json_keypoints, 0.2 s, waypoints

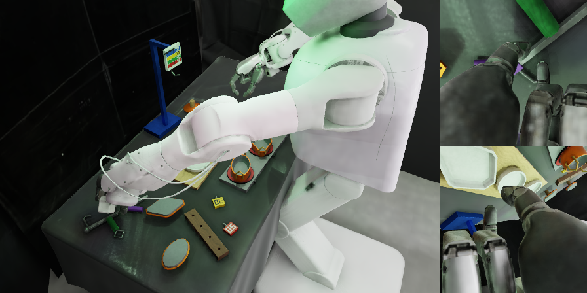R 391 -141 130, 1 49 -87, -100 -4 -3, 19, tips -42 -82 196, -40 -107 195, -24 -79 95, -4 -81 90, 15 -87 80. L 554 446 23, 14 30 -95, 90 -44 -1, 22, tips -43 82 194, -43 112 195, -25 78 98, -4 80 93, 15 85 83. Camera -16 879 870, 32 -66 -68, -90 -43 -2
{"right": {"points": [389.6, -199.6, 234.9, 410.1, -140.6, 130.7, 371.3, -142.2, 129.3], "thumb": [-41.7, -82.1, 196.3], "index": [-39.9, -107.3, 195.0], "middle": [-23.8, -79.3, 95.3], "ring": [-4.0, -81.5, 90.4], "little": [15.0, -87.0, 80.5]}, "left": {"points": [537.9, 410.8, 136.9, 573.0, 437.1, 23.3, 535.7, 455.5, 23.6], "thumb": [-43.2, 81.6, 194.3], "index": [-43.5, 112.4, 194.9], "middle": [-25.2, 78.2, 97.8], "ring": [-4.1, 79.9, 93.1], "little": [14.8, 84.7, 82.9]}}

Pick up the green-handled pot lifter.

{"right": {"points": [389.4, -199.7, 234.5, 411.5, -140.6, 130.3, 369.6, -142.4, 128.8], "thumb": [-41.3, -82.7, 196.0], "index": [-39.7, -106.5, 194.7]}, "left": {"points": [538.9, 409.7, 133.7, 572.7, 436.2, 19.8, 536.6, 454.4, 20.5], "ring": [-4.1, 80.0, 93.1]}}
